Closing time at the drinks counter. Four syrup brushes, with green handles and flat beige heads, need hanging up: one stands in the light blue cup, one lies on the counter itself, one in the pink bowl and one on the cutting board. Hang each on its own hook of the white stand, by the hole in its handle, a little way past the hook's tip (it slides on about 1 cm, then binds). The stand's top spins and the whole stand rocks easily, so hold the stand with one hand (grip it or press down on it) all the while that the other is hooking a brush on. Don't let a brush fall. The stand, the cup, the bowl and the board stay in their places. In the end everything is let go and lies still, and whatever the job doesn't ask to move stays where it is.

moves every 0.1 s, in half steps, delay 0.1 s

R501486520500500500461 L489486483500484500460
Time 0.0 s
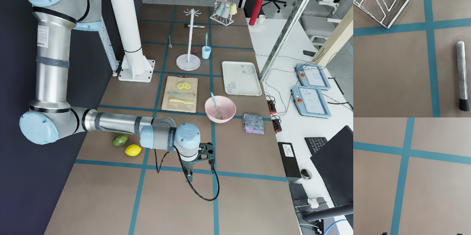C555 R512703322505600502503502400087 L552699748495600501479500402088

R502472542500500500461 L477472465500468500460
R501448579493486497461 L456448434502452498460
R502428609485472496490 L438428408502442498490
R503412631478460491475 L425412388502436498461
R503402645476452489490 L417404377502434498477
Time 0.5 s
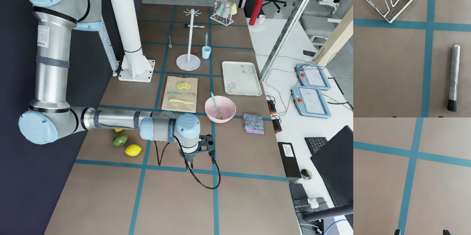C555 R513697330506600500507499400053 L548694741495600500496500400051

R504398653476448485500 L415398371502432498484
R503420619482458488500 L433422401500448500484
R503420621484458486500 L433420399500448500500
R504418625488456484500 L430418397500446500500
R504408637489454479500 L423410386502442500500
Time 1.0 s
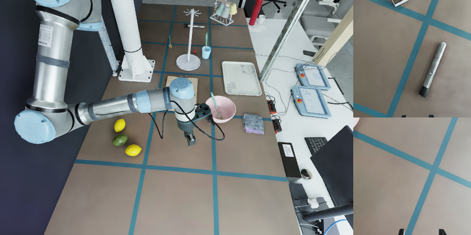C555 R514684350513599491530487405048 L537681724496600500528501404032

R505402649491450477500 L417404377502438498500
R503422617495462480500 L433424403502452498500
R503420621497460480500 L431422401502450498500
R502442587498472486500 L451444430500464500500
R501460561499480490500 L465462451500474500500
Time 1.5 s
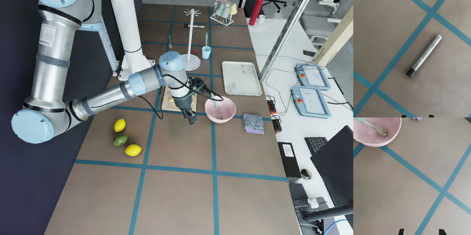C555 R514671369525596491548480415048 L526668708497600499553501415032

R501476536499488494500 L480478471500484500500
R501488518499494496500 L491488483500492500500
R499494508 L497494490
R499496504 L499496494
hold
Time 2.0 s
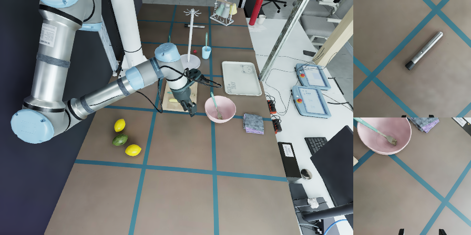C555 R515667374529595493553478418048 L523664704497600499561501421032

hold
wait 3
R510504503500498500500
R533516519498492498500
R571534544495484495500
R615556582494474489500
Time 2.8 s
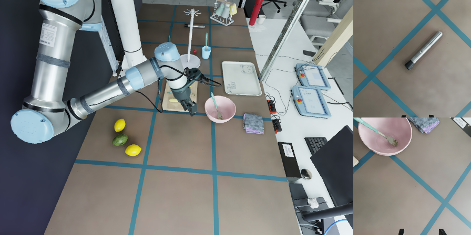C555 R516668375530595493554477419048 L523664703497600499561501421032

R654580631495466482500
R683606692499456476500
R649588666501464480500
R653606722506460475500
R608580674507470481500
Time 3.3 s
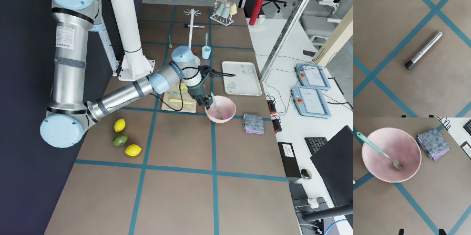C555 R537679394539592497565470430048 L523664703497600499561501421032

R614600740515464476500
R580578690514474482500
R579600769523466476500
R555576714520474483500
R545596799531468479500
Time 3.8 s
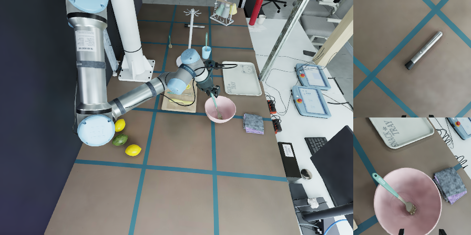C555 R553692426549587510572466440048 L523664703497600499561501421032

R526574737526476484500
R503588817538472482500
R495566747531478487500
R463574819545474487500
R463556748535480491500
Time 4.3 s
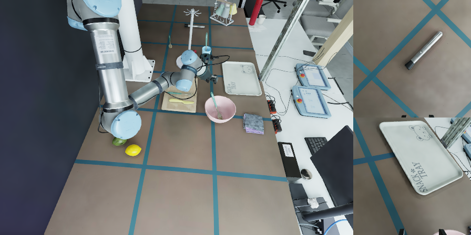C555 R557705466553579530577468445048 L523664703497600499561501421032

R428560810549478493500
R437542737538484497500
R400542787550484499500
R418528716538488499500
R385524753547488501500
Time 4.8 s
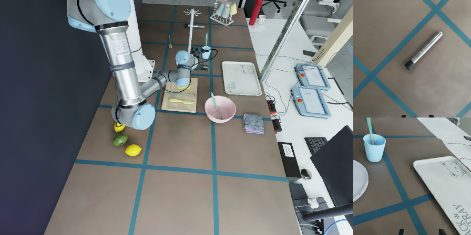C555 R548713507552568552582477447048 L523664703497600499561501421032

R408516689537490503500
R383512713543490506500
R371506713546492508500
R368500703544492510500
R387498666536494509500
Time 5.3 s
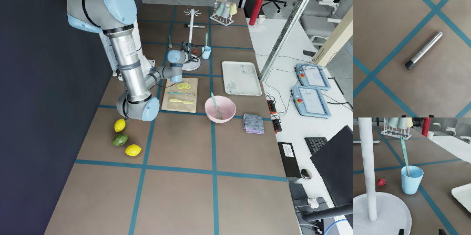C555 R532715539548555568585490448048 L523664703497600499561501421032

R419496613525496506500
R451498568515498504500
R475498534508500501500
R488500518
R495500509
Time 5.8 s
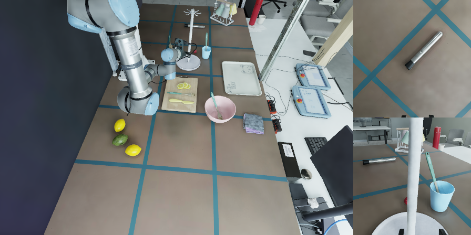C555 R520715556545547576586499449048 L523664703497600499561501421032

R497500505
hold
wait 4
L497504496498500502500
L488510486495500507500
L471522468490500514500
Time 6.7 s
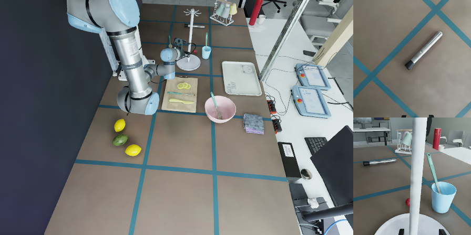C555 R519715557545547576586500449048 L523664703497600499561501421032

L453534444483500525500
L434544419475500534500
L414552397468496543500
L399554373461492550500
L388552355456488557500
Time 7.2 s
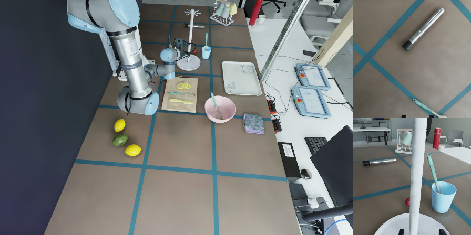C555 R520715557545547576586500449048 L515669694484598489561501421032

L382546339450482562500
L382538327449476564500
L389532318449468564500
L400528314450458562500
L417530316456450559500
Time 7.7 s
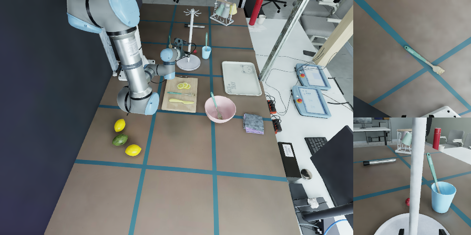C555 R520715557545547576586500449048 L498676670457582463568502426032

L436536321463442554500
L456548333472436546500
L472564350484430541500
L490584372494428531500
L501604397507428521500
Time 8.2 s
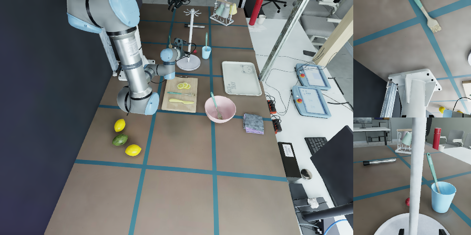C555 R520715557545547576586500449048 L488681643453559435585511448032

L507624426520430513500
L510640458531436504500
L508650489542442496500
L505654520551450491500
L500650544556458484500
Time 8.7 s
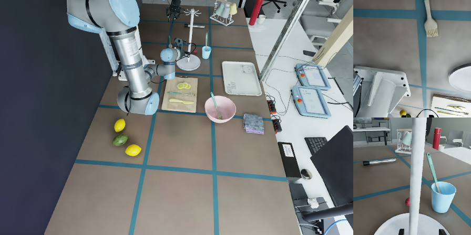C555 R520715557545547576586500449048 L489699632474563427597520483032

L496642567560468481500
L494628582562476479500
L491610592561484477500
L491592594557492478500
L491574590553496478500
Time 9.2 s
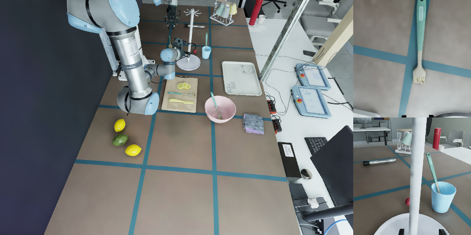C555 R520715557545547576586500449048 L488719641492584446599512505032

L491556580546500481500
L494542568536502485500
L495528549527502488500
L497518533517502493500
L497510519512502496500
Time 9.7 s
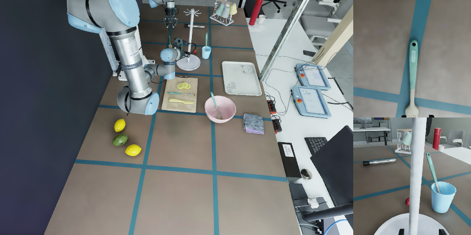C555 R520715557545547576586500449048 L488727652501594466600501507032

L497506510506500499500
L497504505
L498502502
hold
hold
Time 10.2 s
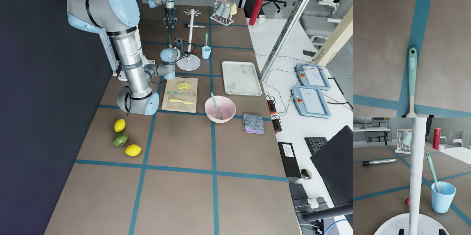C555 R520715557545547576586500449048 L487728654502595469600500507032

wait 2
R506504511502498500500 L498506502504500499500
R509506523504498497500 L496514503510500501500
R515506534506498497500 L495520505514500500500
R518506540507500495500 L495524507518500501500
R520506544509500495500 L495526507520500501500
R518506538507500495500 L495522507516502502500
R518508538509500495500 L495524507518500501500
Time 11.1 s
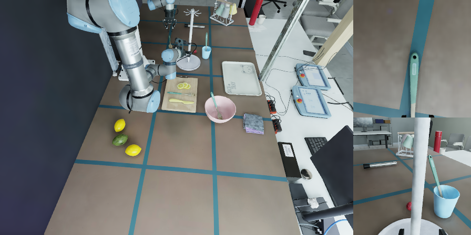C555 R521716561545544578586500450048 L486731655502597476600500507032

R518508540509500495500 L495524507518500501500
R518510542509500495500 L495528507520500501500
R520510544509500495500 L495530507522500501500
R520510542509500495500 L495530507522500501500
R520510540507500495500 L495532505520500501500
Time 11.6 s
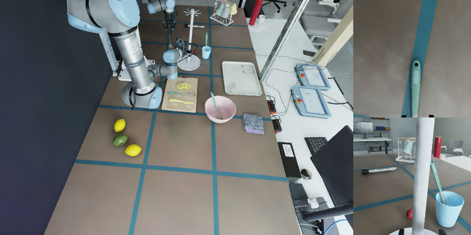C555 R524717567547539579586500449048 L486735656501599486600500507032

R518510538506500497500 L497530505518500499500
R517510534 L497530505514500500500
R517510532 L499528504512500500500
R516508528 L498526502512500500500
R516508526 L498524502510500501500
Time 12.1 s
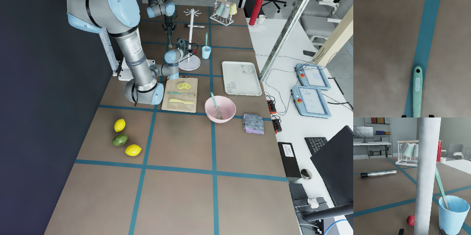C555 R527719572547536580586500450048 L485739656501600495600500507032

R515506522 L498522502510500501500
R511504517 L498516502506500501500
R508502511 L498516502
R505500507 L500514502
R505498503 L500514500
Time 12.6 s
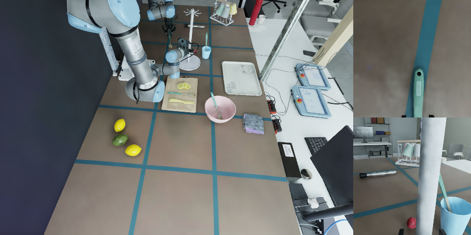C555 R528720575547536580586500449048 L485743657500600500600500507032

R504498501 L500516500
R504498501 L500514500
L500514500
L500512500
L500512500
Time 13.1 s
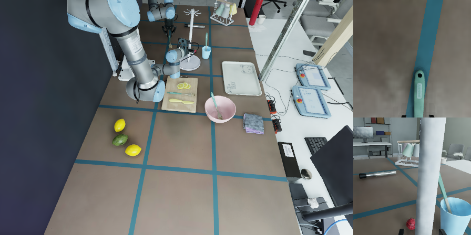C555 R529720576547536581586500449048 L485745657500600500600500508032

L500510500
L500510500
L500510500
L502510498
L502508498
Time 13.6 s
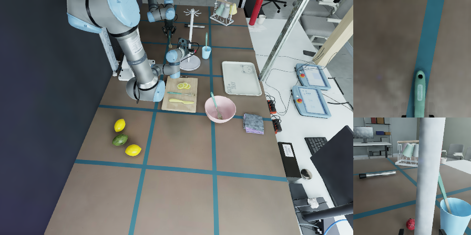C555 R529720576547536581586500449048 L485746657500600500600500508032

L502508498
L500508500
L500508500
L500508500
L500508500
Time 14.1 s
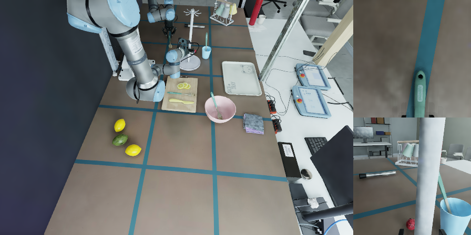C555 R529720576547536581586500449048 L485748657500600500600500507032

L500506500
R498500500500500500460 L500506500
R498500500500500500460
R498500500500500500460
hold
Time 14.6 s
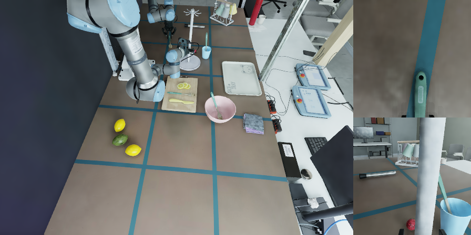C555 R529720576547536581586500450041 L484748657500600500600500508032

R500502498500500500466
R500502498500500500480
R500502498500500500481
R500502498500500500481
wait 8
L502500500
L502502500
L502504500
L504506499
L504506499
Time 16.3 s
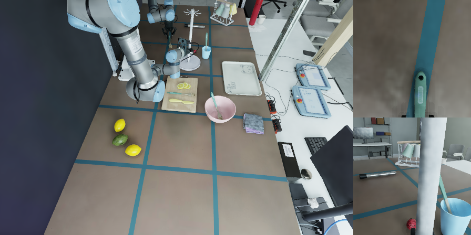C555 R529720576547536581586500450019 L485749657500600500600500507032

L506508499
L506508499
L506508499
L504508497
L504506497
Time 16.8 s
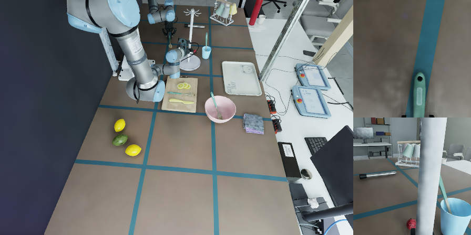C555 R529720576547536581586500450019 L485750657500600500600500507032

L504506497
L502504498
L502504498
L502504498
L502504498
L502504498
hold
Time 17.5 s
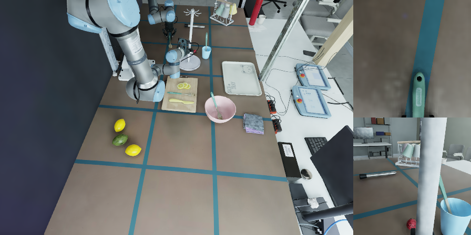C555 R529720576547536581586500450019 L485751657500600500600500507032

hold
L500502500
L500500500
hold
L500498500
L500496500
L500494500
L498492500
L498490500
L498490500
L498494502
L498498502
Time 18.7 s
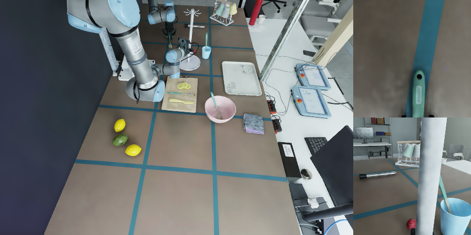C555 R529720576547536581586500450019 L485751656500600499600500507032

L499498504500500500468
L499498504500500500468
L499498504500500500468
hold
L498498502500500500485
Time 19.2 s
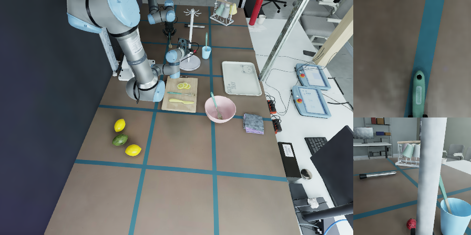C555 R529720576547536581586500450019 L485751657500600499600500508014

L498498500500500500487
L500500500500500500487
L500500500500500500487
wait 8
L500466500
L500430500502502500490
L500396498
L500374500
L505388491497514494490
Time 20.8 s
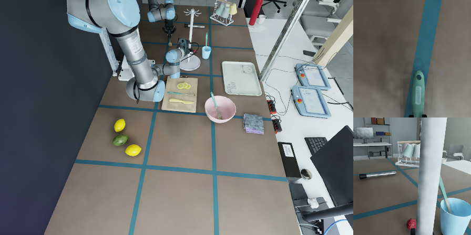C555 R529720576547536581586500449019 L485744657500600500600500507013

L509408480491528491490
L512428472486542486490
L517442465483550482490
L517450461481556481490
L516456459481558481490
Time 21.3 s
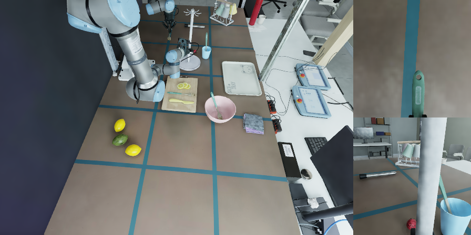C555 R529720576547536581586500449019 L487731654505600495600495492013

L516458457481560479490
L518458457482558476490
L518458457482558474490
L518456455482558472490
L518456455484558472490
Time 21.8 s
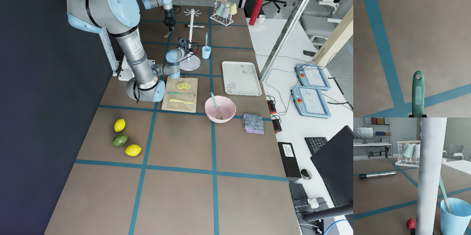C555 R529720576547536581586500449019 L489724647513598483591482464013

L518456455484558470490
L518456455484556470490
L518454455485556468490
L518454455485554466490
L517454453487554464490
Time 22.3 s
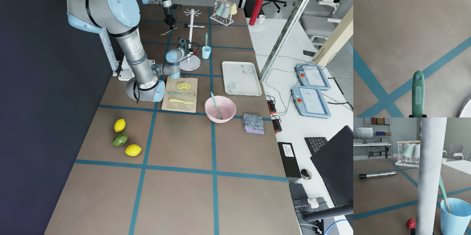C555 R529720576547536581586500449019 L492718641520593470573465441013

L517452453487552464490
L517452453486552462490
L517452453486552462490
L517452453488550459490
L519452453488548457490
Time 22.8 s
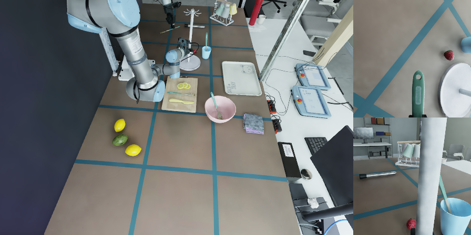C555 R529720576547536581586500449019 L495711634527586457546449428013

L519450451489548455490
L519450451489546453490
L519450451489546453490
L519448451491544451490
L519448451491542451490
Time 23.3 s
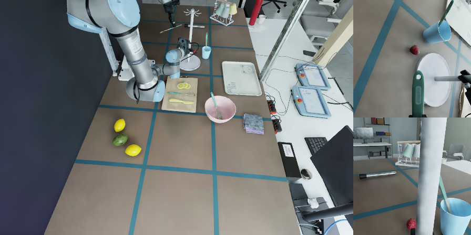C555 R529720576547536581586500449019 L498704627534576444514437423013

L521446448493538449490
L521446448492536447490
L521446448492536445490
L521446448492536445490
L521446448494532442490
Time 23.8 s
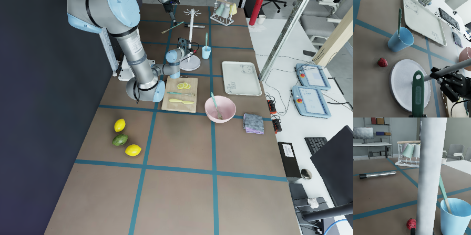C555 R529720576547536581586500449019 L501697619540563434481435426013

L521444448496530442490
L521442446495526440490
L521442446495524440490
L523442446497522438490
L522440444497520438490
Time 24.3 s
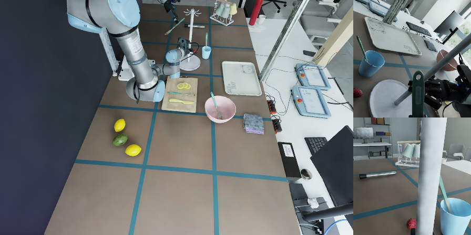C555 R529720576547536581586500449019 L505689611546548425451444433013

L522440444499518437490
L522440444501514435490
L524440442501512435490
L524440442501510435490
L524438440503506435490
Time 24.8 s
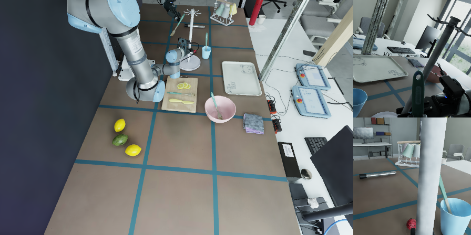C555 R529720576547536581586500449019 L508680603552531421430464439013

L526436440503502435490
L526436440505500435490
L525436438505498435490
L519452453503498451490
L512466468501498467490
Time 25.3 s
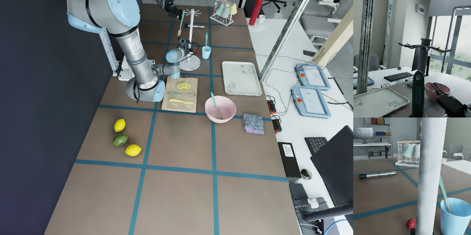C555 R529720576547536581586500449019 L512670594559514420421491440013

L507480481501498482490
L503490490501498490490
L501494494
L499498496
hold
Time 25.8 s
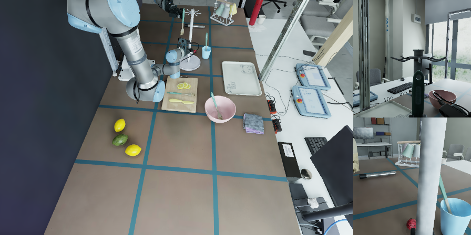C555 R529720576547536581586500449019 L513667591561508421421500439013

hold
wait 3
L506492489
L521472465
L528462454
L527464460
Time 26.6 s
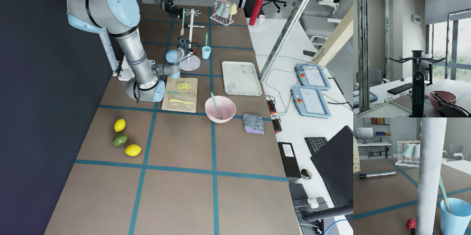C555 R529720576547536581586500449019 L514667589561507421421500439013

L520470471
L512480484
L507488493
L504492497
L502494500
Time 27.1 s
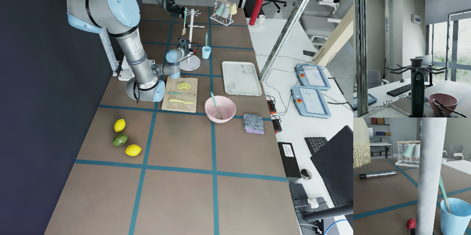C555 R529720576547536581586500449019 L516663585561508421421500439013

L502496500
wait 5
L502502498
L503502495
L505502493
L507504493
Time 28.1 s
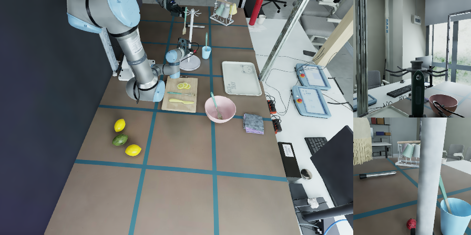C555 R529720576547536581586500449019 L517662585561507421421500439013

L507504491
L505504493
L505504493
L505504493
L505504493
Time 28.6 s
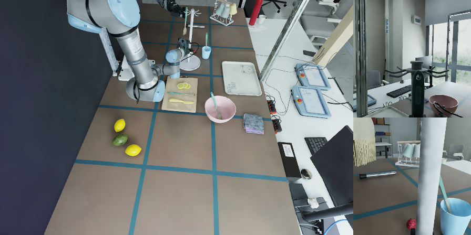C555 R529720576547536581586500449019 L518662583561507421421500439013

L505504493
L505504495
L505504495
L505504493
L505504493
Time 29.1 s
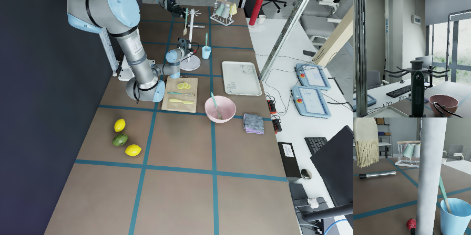C555 R529720576547536581586500449019 L518662583561507421421500439013

L505504493
L505504493
L505504493
L505504493
L505504493
